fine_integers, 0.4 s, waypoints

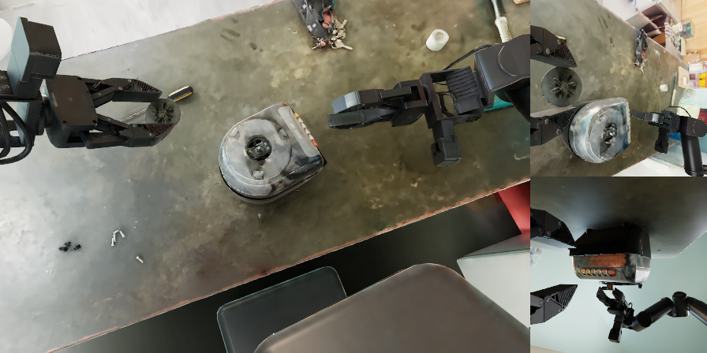R 407 -182 88, 21 98 -4, -1 4 100, 53. L 466 113 169, 9 -77 -64, -100 -10 -3, 57. Camera 167 39 653, 28 -10 -96, -33 -95 0
40671,-18186,8782,2090,21464,20681,5327,46600,11332,16922,17875,-16445,8664,5745

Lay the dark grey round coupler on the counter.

40692,-18193,8800,2078,21460,20680,5288,47514,13643,5343,17876,-16424,8297,4644
